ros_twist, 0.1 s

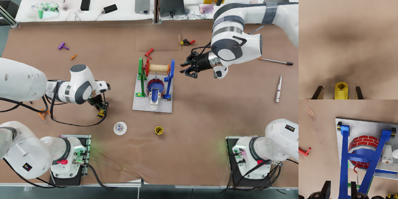R 399 -133 241, 21 59 -78, -98 9 -20, 30. L 237 353 29, -28 -2 -96, -32 -94 12, 44. Camera -10 28 930, 33 2 -94, 0 -100 -3

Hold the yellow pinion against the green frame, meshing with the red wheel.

right_twist: {linear: {x: 0.000, y: 0.000, z: 0.000}, angular: {x: 0.00, y: 0.00, z: 0.00}}
right_gripper: {position: 0.030}
left_twist: {linear: {x: 0.000, y: 0.000, z: 0.000}, angular: {x: 0.00, y: 0.00, z: 0.00}}
left_gripper: {position: 0.044}
